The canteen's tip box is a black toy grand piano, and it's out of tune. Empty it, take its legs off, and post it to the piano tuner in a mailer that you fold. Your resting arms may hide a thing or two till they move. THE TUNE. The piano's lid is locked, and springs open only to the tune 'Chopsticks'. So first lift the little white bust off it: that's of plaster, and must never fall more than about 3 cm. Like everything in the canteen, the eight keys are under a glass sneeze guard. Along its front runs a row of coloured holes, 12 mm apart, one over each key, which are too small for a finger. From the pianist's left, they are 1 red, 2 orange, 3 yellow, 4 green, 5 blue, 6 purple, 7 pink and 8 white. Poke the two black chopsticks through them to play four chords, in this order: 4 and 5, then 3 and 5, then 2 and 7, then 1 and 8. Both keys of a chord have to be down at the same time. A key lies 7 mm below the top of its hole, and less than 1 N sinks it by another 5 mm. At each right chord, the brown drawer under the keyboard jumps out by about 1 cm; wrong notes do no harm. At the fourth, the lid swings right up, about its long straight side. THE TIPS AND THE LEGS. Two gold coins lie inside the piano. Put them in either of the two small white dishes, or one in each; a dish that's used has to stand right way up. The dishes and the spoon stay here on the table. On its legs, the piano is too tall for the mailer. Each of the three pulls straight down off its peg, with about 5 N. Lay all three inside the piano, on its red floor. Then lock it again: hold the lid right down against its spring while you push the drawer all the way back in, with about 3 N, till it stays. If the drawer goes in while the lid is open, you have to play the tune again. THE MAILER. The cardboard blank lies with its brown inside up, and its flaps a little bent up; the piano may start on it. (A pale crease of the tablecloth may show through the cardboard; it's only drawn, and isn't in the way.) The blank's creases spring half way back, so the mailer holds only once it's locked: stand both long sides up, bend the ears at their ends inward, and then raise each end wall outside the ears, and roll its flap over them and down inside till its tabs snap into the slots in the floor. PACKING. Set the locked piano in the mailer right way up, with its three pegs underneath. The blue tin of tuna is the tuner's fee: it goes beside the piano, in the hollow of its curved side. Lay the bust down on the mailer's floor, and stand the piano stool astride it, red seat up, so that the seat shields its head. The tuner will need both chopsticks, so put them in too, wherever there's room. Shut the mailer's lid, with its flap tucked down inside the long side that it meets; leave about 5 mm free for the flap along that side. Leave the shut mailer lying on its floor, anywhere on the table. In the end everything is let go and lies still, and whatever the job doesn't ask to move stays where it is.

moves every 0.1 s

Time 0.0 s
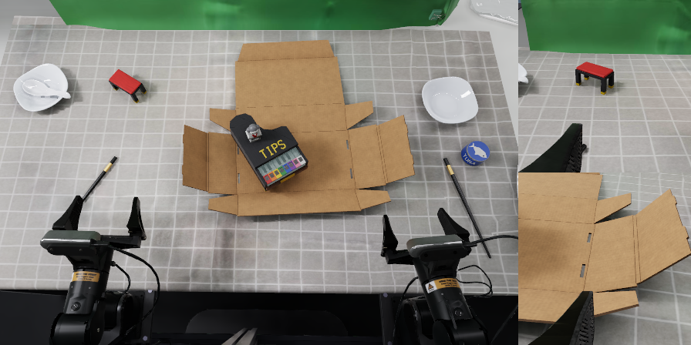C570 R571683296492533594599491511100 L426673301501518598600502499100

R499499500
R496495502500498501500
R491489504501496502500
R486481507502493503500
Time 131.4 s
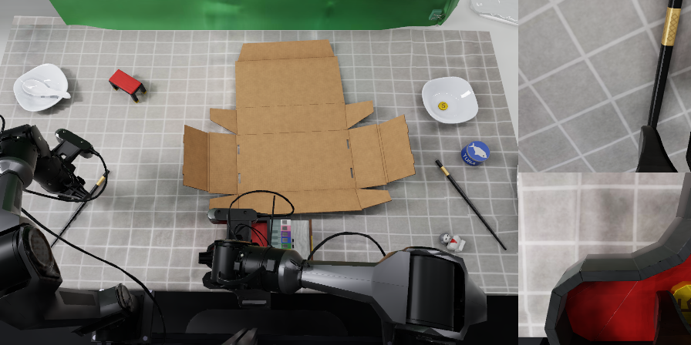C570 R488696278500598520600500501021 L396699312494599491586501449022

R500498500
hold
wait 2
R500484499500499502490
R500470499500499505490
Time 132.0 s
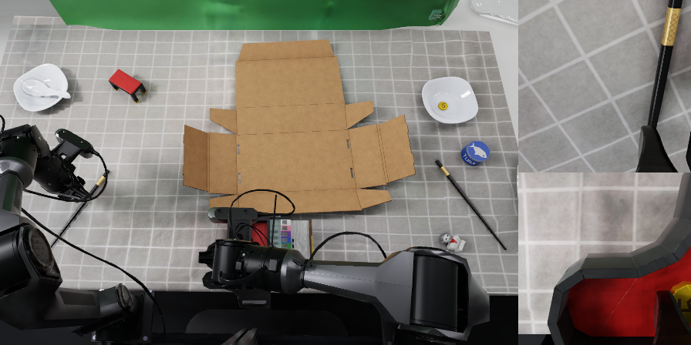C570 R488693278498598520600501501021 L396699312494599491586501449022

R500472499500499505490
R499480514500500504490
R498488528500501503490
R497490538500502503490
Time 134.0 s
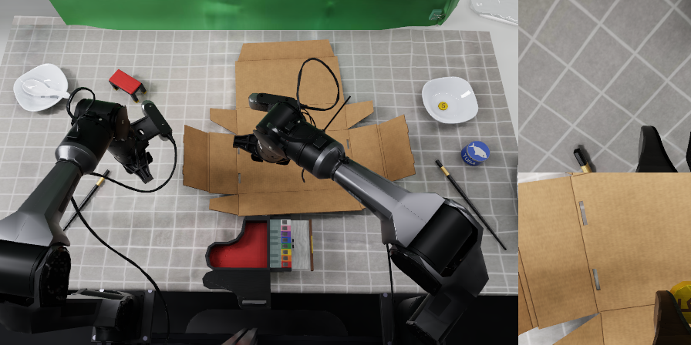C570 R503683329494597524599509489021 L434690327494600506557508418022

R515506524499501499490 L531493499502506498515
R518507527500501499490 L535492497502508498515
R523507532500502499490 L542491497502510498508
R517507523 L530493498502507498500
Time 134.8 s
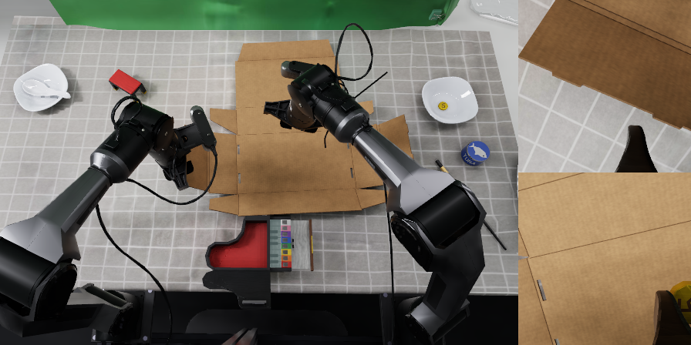C570 R517684345497597524598507484021 L455686325499599511539510409036

R520507520 L530493490501506498500
R523507523499501500490 L533493487501507497500
R529508527500502500490 L539493484501510497500
R521507520 L528494488500507498500
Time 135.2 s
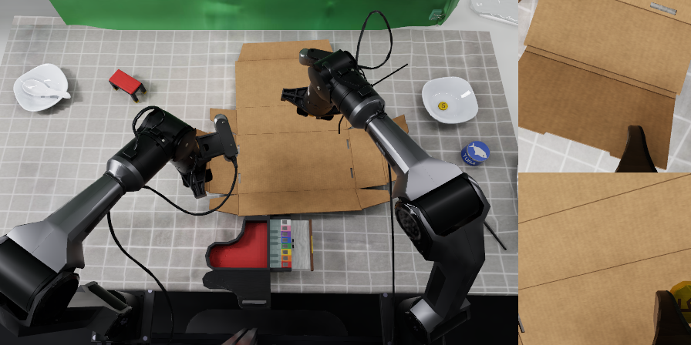C570 R525685352498597525598507482021 L465684321502599512530511405036

R522507519 L527495486500506498500
R525507521500501500490 L530495482500507498500
R531507525 L536495478500509497500
R523507519500501499490 L526496484500506498500
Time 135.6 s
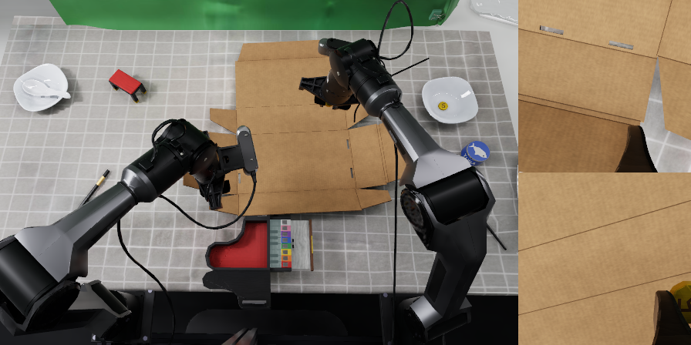C570 R535685358498597525598507479021 L475683315506599512521511403036

R524507517500501499490 L525497482500506498500
R527508517500501499490 L528497478499508498500
R534508520500502499490 L533496473499510497500
R525507515 L524497480499506498500
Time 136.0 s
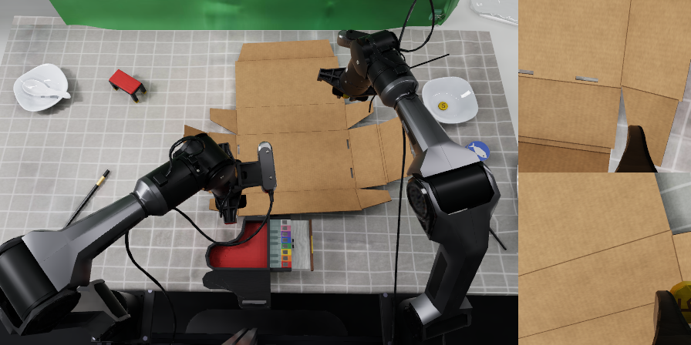C570 R546686364501597525597506477021 L485681308510599511510510401036

R526507514 L522501478499506499500
R529508514500501500490 L524504475499507499500
R536508517 L528506470499509499500
R526508513 L520506478498506500500
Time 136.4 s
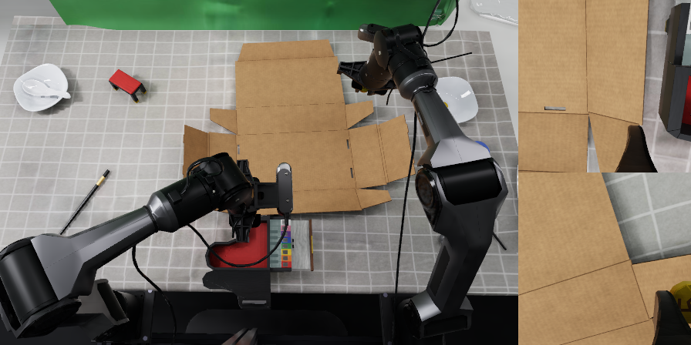C570 R556687369501597526597505475021 L492682299511599509500509400036

R527507512500501499490 L511505489
R529508512500502499490 L505503498
R537508514 L504502500
R528508510 L504501500
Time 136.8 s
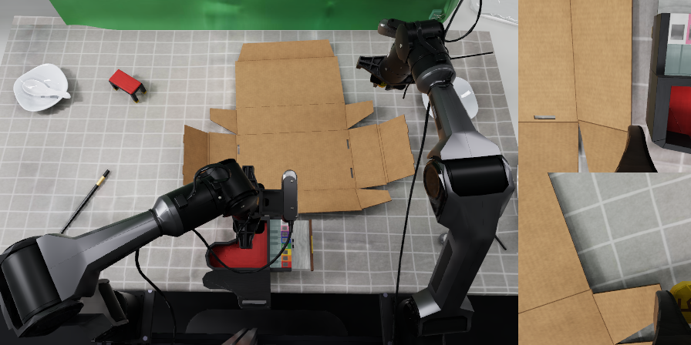C570 R567688372503596526596504473021 L493682297511599508499509400036

R528508508500501500490 L504501500
R531508508500501500490 L503501500
R537509509500502500490 L503502500
R528508508 L503502500
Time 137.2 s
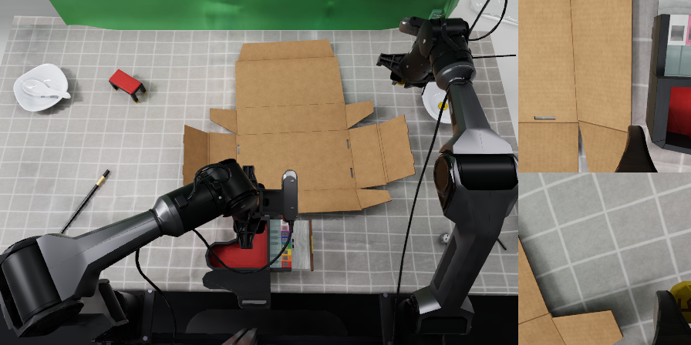C570 R577689374504596526596504471021 L494682297511599508499509400036

R529508506500501499490 L503502500
R532509506500501499490 L503502500
R539509506 L503502500
R529509505 L503501501
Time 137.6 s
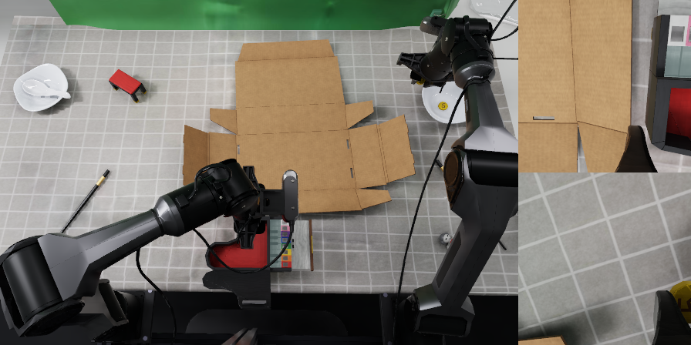C570 R590690375506596526595502469021 L494683297511599508499508400036

R529509503500501500490 L502500501
R531510502500501500490
R538511502501502500490
R529510503
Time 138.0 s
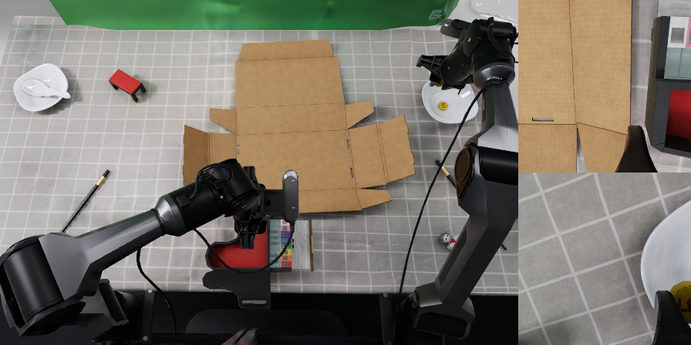C570 R599692374507597525594502467021 L494683297511599508499508400036

R529512502501501500490
R529515502500501499490
R532516501
R527515501
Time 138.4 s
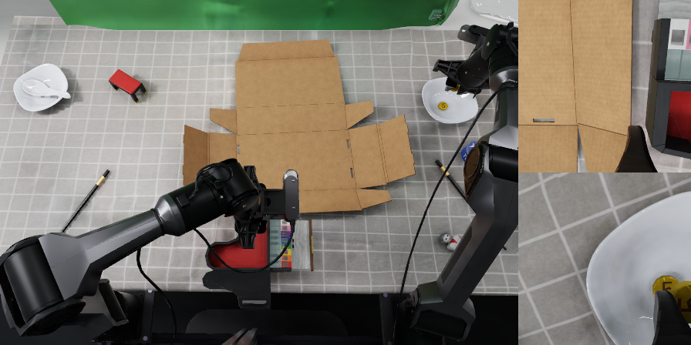C570 R610696373508597524594501465021 L494683297511599508499508400036

R515518503500500500490
R506521505
R500522506
R499521505
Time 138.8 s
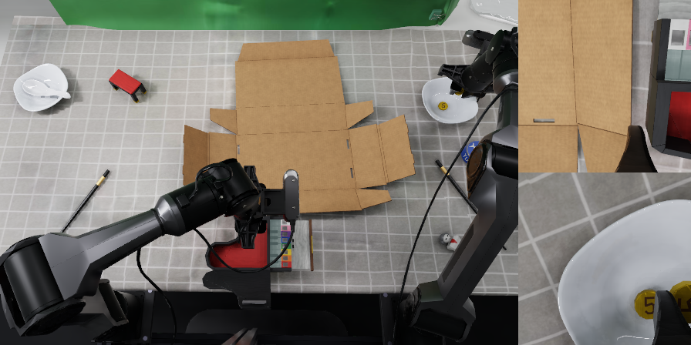C570 R614700373509597524594500465021 L494682297511599508499508400036

R498520503
R498519502499500501490
R498518502
R497517502
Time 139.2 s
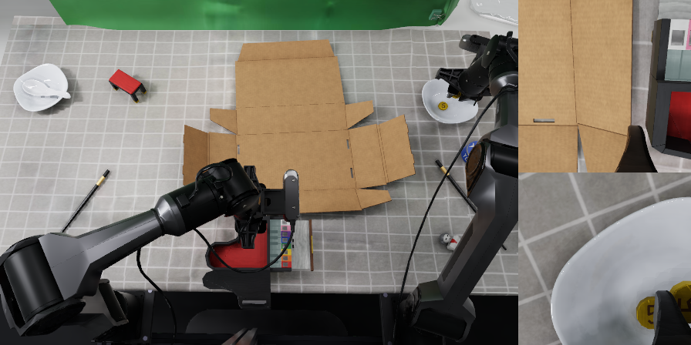C570 R614703373508597523594500465021 L494682297511599508499508400036

R497516502
R497516502
R497514502
R497512502
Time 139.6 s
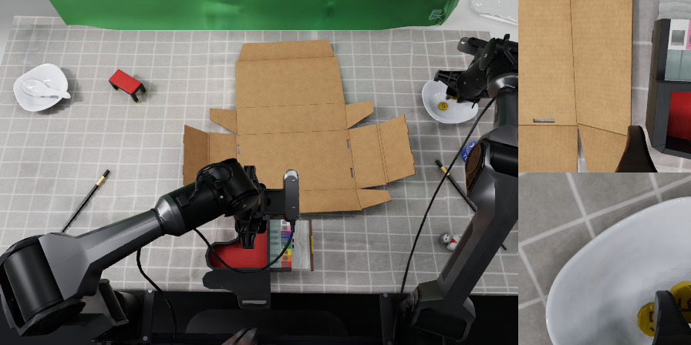C570 R614705373508597523594500465021 L494682297511599508499508400036

R497510502
R497509501
R497509501
R497508502
R497508502
R497508502
R497508502
R497508502
R497508502
R497507501
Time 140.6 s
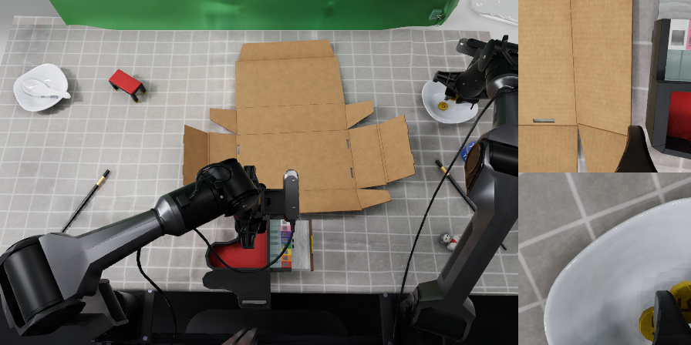C570 R614707374508597523593501464021 L494683297511599508499508400036

R497505501
R498502500
hold
hold
hold
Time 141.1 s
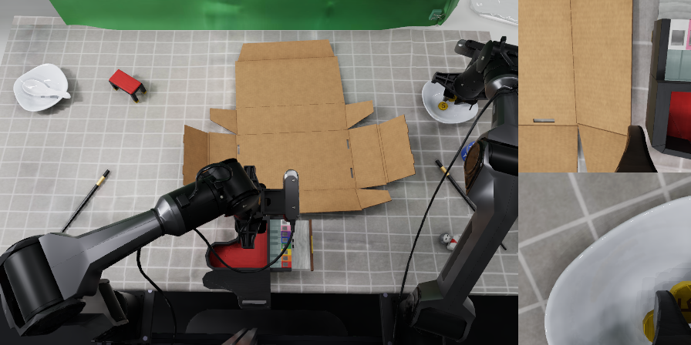C570 R613708373508597523594501465021 L494683297511599508499508400036

R499500500500500500514 L500512500498500503500
R499500501500500500512 L499524500496499506500
R500500501500500500508 L499521500496499506500
R500491499 L498520499496499506500
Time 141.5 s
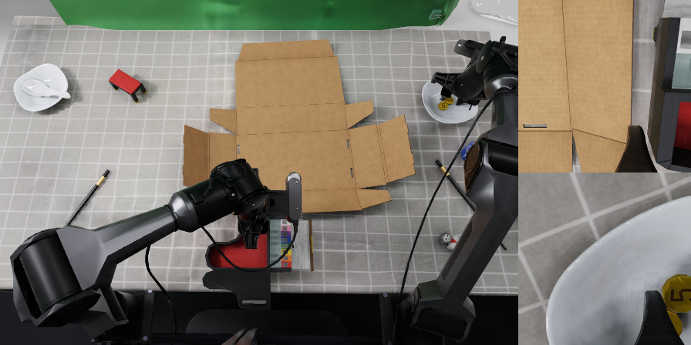C570 R613708374508597523594501465032 L495688298506600505499505400036

R499484498 L498517498496499506500
R499480497 L498516498496499506500
R499480499 L498511499498500504500
R500479499 L498507499498500503500
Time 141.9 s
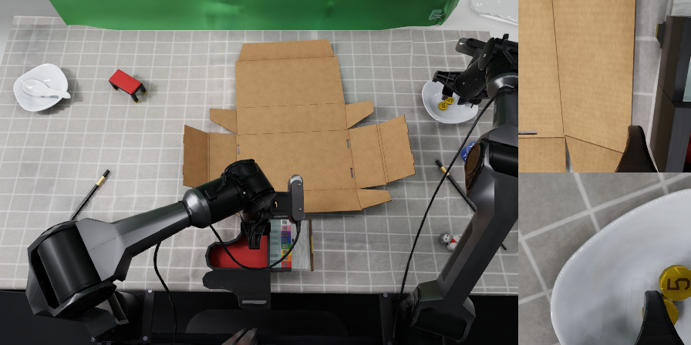C570 R613705373507597522594501465032 L495693298501600502500502400036

R500480499502500500500 L498505499
R500480499 L497504499
R500481499 L497504499
R501482499 L497504498
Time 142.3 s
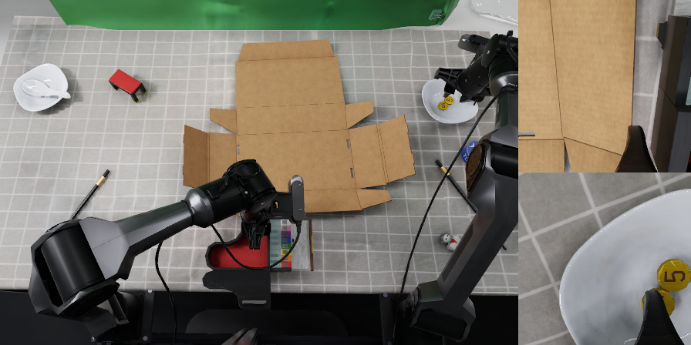C570 R612702372507597523594501465032 L495694297501600501500501400036

R501482499 L497505498
R501482499 L497505498499500502500
R502485499 L497505498
R502488499 L497504498
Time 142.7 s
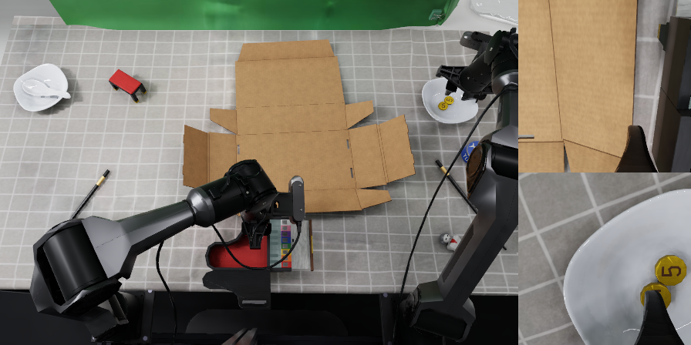C570 R612700372507597523594501465032 L495694298500600501500501400036

R502490500 L497503498499500502464
R502490500 L497502499499500502464
R502490500 L497501499499500501479
R502490499 L497501499500500501491
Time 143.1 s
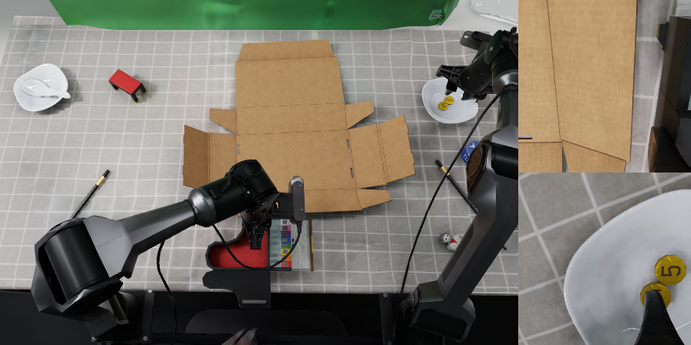C570 R612699372507597523594501465032 L495695297500600501500501400010

R502491499 L497501499500501501491
R502492500 L497501499500501501491
R502493500 L497501499
R502494500 L497501499
R502494500 L497501499
R502495500 L497501499
R502495499 L497501499
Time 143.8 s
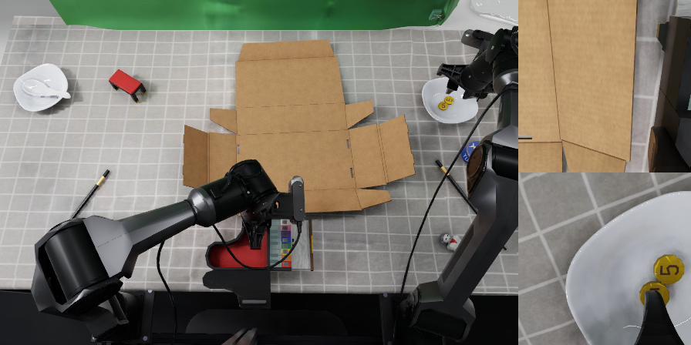C570 R612698372507597523594501465032 L495695297500600501500501400010

R502495499 L497501499
R502495499 L497501500
R502495499 L497501500
R502495499 L498501499
R502495499 L498501499
R502495499 L498501499
R502496500 L498501499
R501498500 L498501499
L498501500
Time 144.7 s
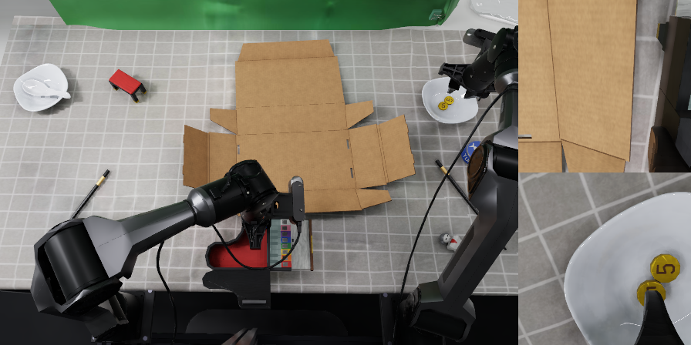C570 R613697372507597523594501465032 L495695297500600501500501400010

L498501500
L498501499
L498490499501500498491
L499479500503500495491
R488492506504496500500 L500474500504500493491
R476486513508493500500 L503469502505500492491
